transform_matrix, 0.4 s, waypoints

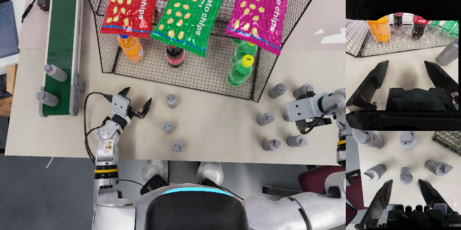R 258 -327 78, -1 10 -99, 98 22 1, 59. L 315 164 26, 84 -42 -34, -43 -90 5, 82. Camera 131 9 707, 17 6 -98, 4 -100 -5
right matrix: -0.221 0.975 -0.015 0.258 0.970 0.221 0.105 -0.327 0.106 0.009 -0.994 0.078; gripper: 0.059
left matrix: 0.323 -0.431 0.842 0.315 -0.105 -0.901 -0.421 0.164 0.940 0.048 -0.336 0.026; gripper: 0.082

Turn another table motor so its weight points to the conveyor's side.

right matrix: -0.031 0.999 -0.021 0.245 0.882 0.037 0.470 -0.273 0.470 -0.004 -0.882 0.102; gripper: 0.060
